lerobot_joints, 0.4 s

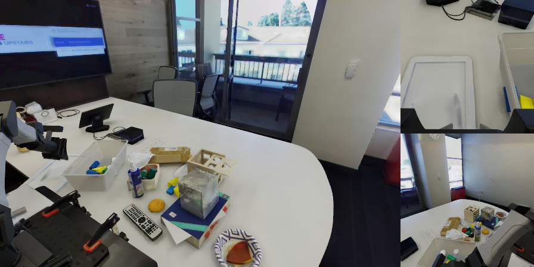R joints 57 148 102 2 21 20, 371 477 109, 67 37 -64, 47 -88 -2, 38. Camera -14 -529 654, 79 43 -44, 48 -88 0
{"j1.pos": 56.5, "j2.pos": 147.5, "j3.pos": 102.0, "j4.pos": 2.4, "j5.pos": 20.9, "j6.pos": 20.1, "grip.pos": 51}

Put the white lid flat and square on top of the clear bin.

{"j1.pos": 56.8, "j2.pos": 152.9, "j3.pos": 103.6, "j4.pos": 3.3, "j5.pos": 21.2, "j6.pos": 19.3, "grip.pos": 51}
